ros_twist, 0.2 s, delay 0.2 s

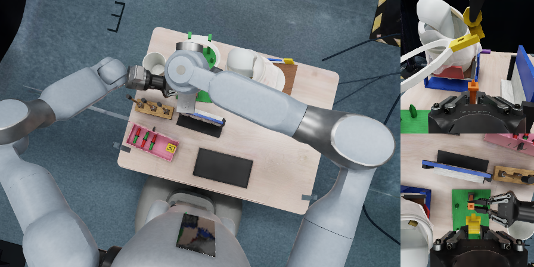R 468 111 269, 18 3 -98, -15 99 0, 20. L 466 106 133, 14 -90 -41, -99 -16 0, 13. Camera 273 36 1138, 4 1 -100, 26 -97 0

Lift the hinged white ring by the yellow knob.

right_twist: {linear: {x: 0.000, y: 0.000, z: 0.000}, angular: {x: 0.00, y: 0.00, z: 0.00}}
right_gripper: {position: 0.000}
left_twist: {linear: {x: -0.002, y: -0.002, z: -0.001}, angular: {x: 0.00, y: -0.01, z: -0.02}}
left_gripper: {position: 0.028}
